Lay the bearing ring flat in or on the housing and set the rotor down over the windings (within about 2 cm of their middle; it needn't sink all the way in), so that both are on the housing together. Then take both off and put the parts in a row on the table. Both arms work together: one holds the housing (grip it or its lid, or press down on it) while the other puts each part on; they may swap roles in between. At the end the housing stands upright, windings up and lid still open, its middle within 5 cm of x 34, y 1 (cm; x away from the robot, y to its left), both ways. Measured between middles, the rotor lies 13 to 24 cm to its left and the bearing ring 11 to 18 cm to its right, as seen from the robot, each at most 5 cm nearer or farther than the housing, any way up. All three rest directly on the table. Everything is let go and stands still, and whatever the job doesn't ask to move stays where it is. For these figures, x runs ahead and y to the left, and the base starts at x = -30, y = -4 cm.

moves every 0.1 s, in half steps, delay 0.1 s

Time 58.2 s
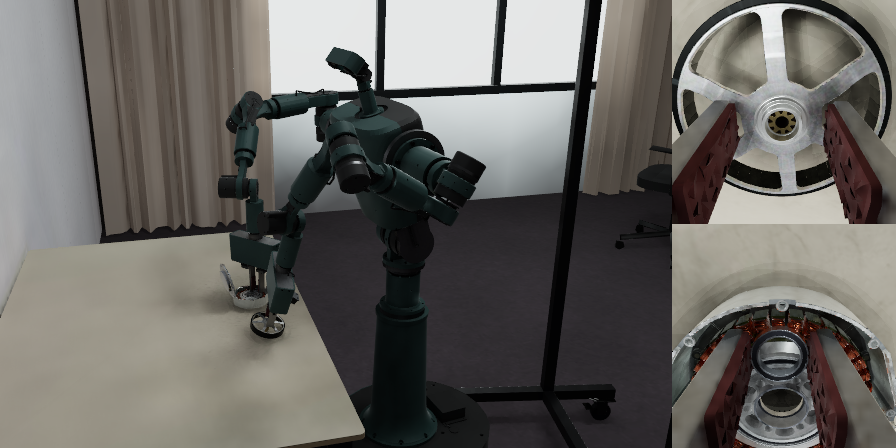C520 R442707683499600500583501444020e434593743 L454705636474595515515519403030e499582583 E500553

R500484500 L503484497
R500476500 L506478496
R500474500 L506476496500500500506
R500474500e492494510 L506474496500500500506
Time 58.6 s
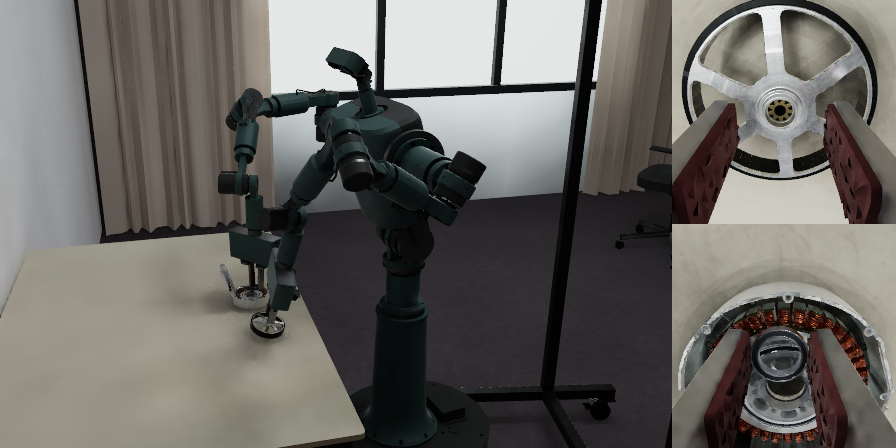C520 R442704683498600500583501444020e434591744 L455702635474595515515519403032e501580581 E500553

R500474500e489496511 L506474496500500500505
R498474499 L506476496
R502476501 L506476496
R500476500 L504476495
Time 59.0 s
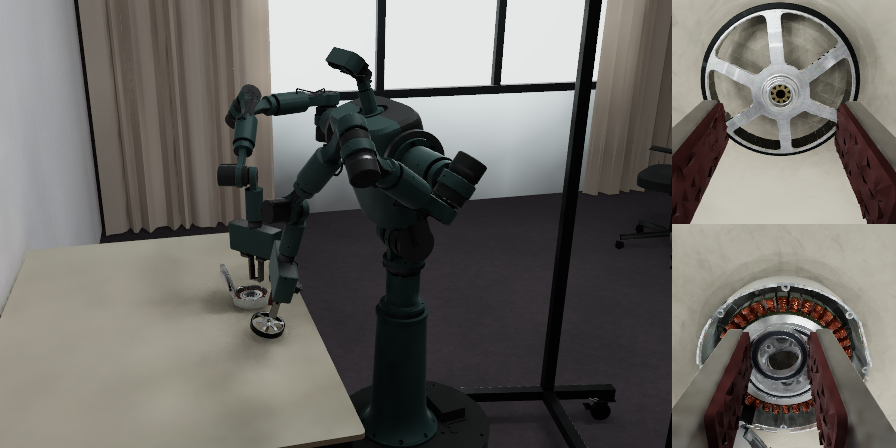C520 R442698683499600500583501444020e433589745 L457697634474595515515519403039e505577579 E500553

R500474500 L507476494500500500507
R500474500 L507474494500500500507
R500486500 L503484497
R500496500 L500496500
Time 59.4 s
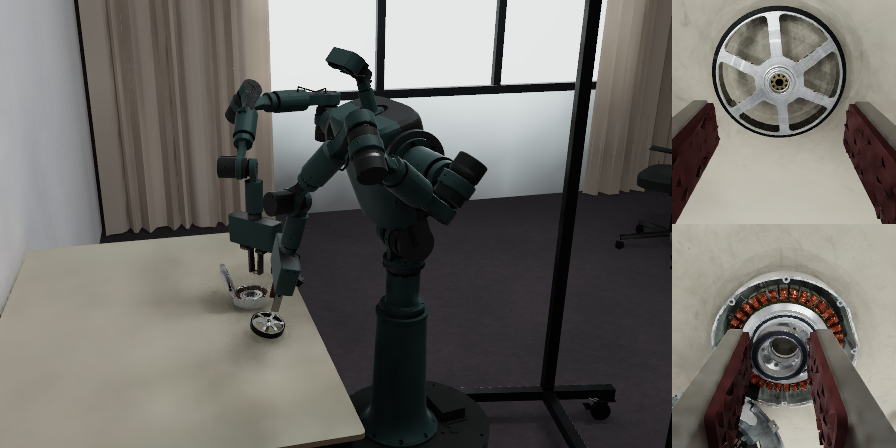C520 R442693683498600500583501444020e433586746 L458692633474595515515519403045e508575577 E500553

hold
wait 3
R485506515500504500490e490498509
R454520555501512503490e468492536
R427534600501524503490e448486569
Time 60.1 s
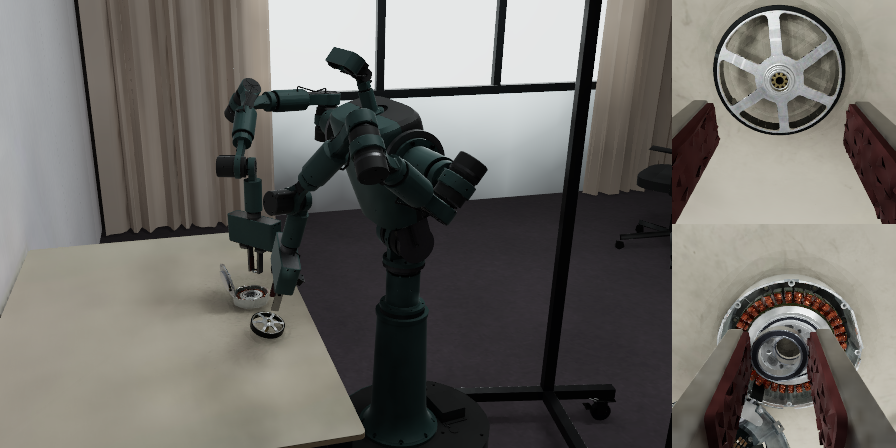C520 R440694686499600500582501442020e431585749 L458691633474595515515519403045e509575577 E500553

R426538627500530500490e442480588
R445530622499528497490e451480588
R470518583499520497490e470486561
R488506534501508498490e487494525
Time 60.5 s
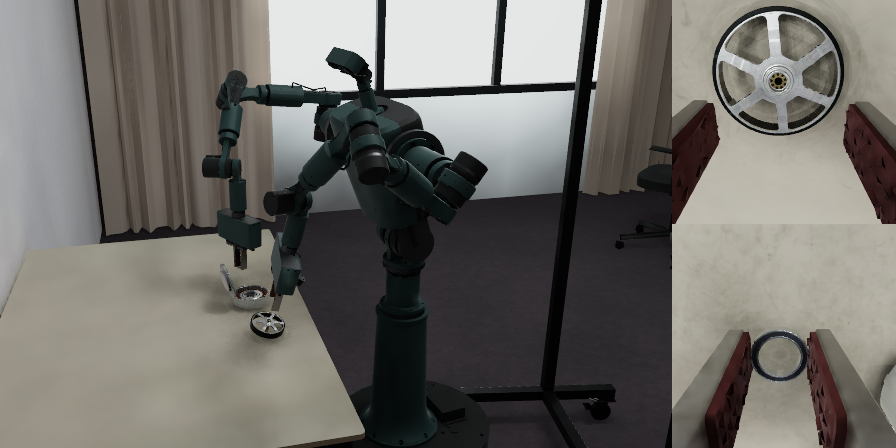C520 R427701709499600500569501428020e422581764 L458691633474595515515519403045e509575576 E500553

R498502506
hold
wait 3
R500510500
R498520499
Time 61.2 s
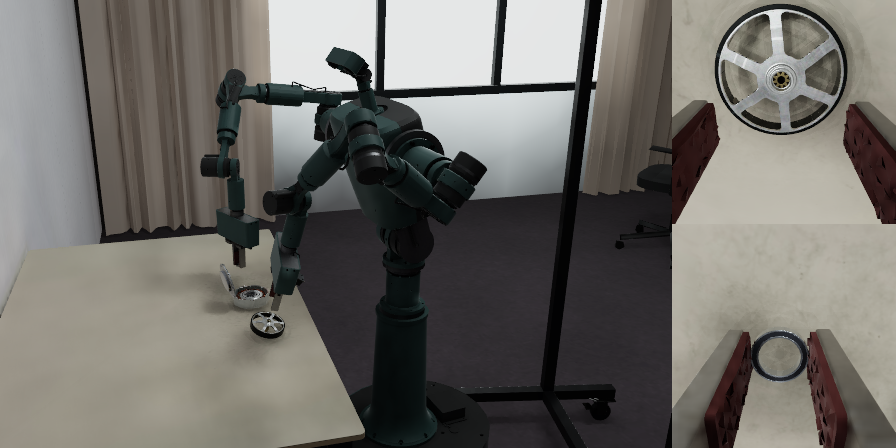C520 R427701712500600500568501426020e420581767 L458691633474595515515519403045e508575577 E500553

R500524500
R499526502498500499490
R499526502
R500524500
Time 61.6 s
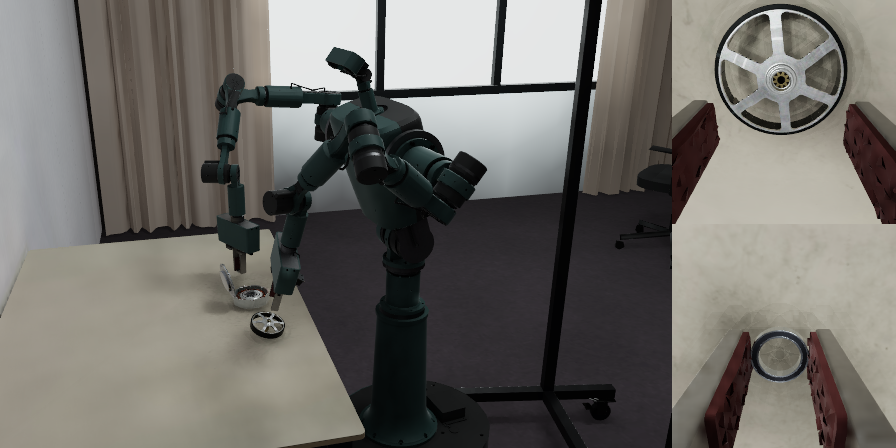C520 R427706712500600499568500426020e420584766 L458691633474595515515519403045e508575577 E500553

R500524500
R500526500
R500518500
R500512500
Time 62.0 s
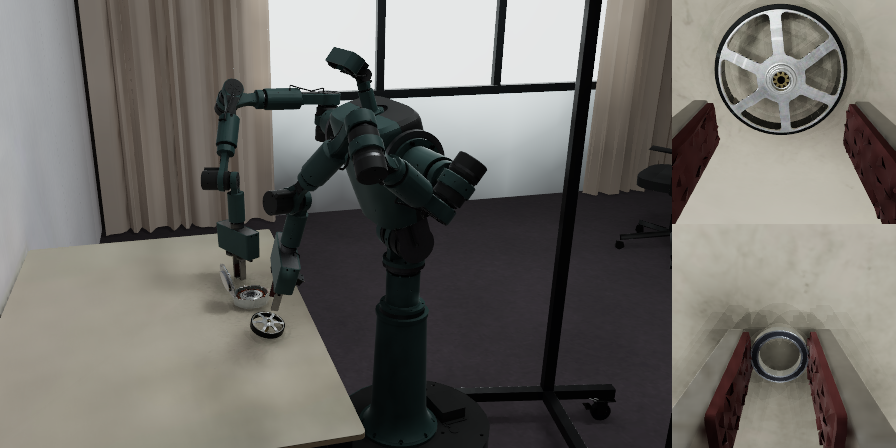C520 R427711712500600499568499426020e419588765 L458691633474595515515519403045e508575577 E500553

R500508500
R500508500
R500504500499500502514
R501500498499500502513
